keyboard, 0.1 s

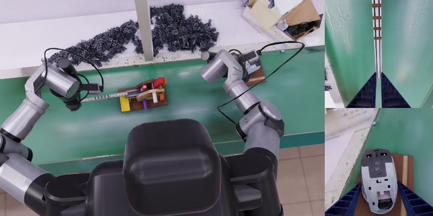R 376 1121 412, 65 71 28, 39 1 -92, 75. L -355 1061 245, -3 100 -1, 17 -1 -98, 11. Camera 1159, 0 98 20, 100 0 0

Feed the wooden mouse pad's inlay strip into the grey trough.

R> f2 x41 L> f3 w1 x11
